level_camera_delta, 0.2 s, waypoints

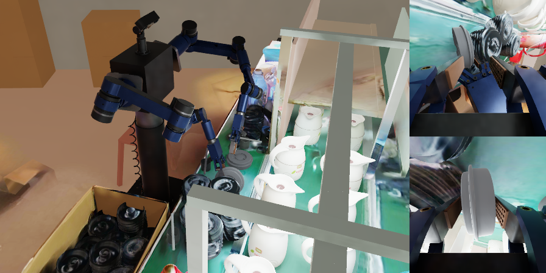R 95 1183 1394, 32 90 -29, 25 21 95, 47. L 137 1069 1434, -22 74 -63, -25 -67 -70, 43. Base. Camera 1283, 0 56 83, 100 0 0

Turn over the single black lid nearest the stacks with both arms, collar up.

R500500500500500500499 L500500500500500500501
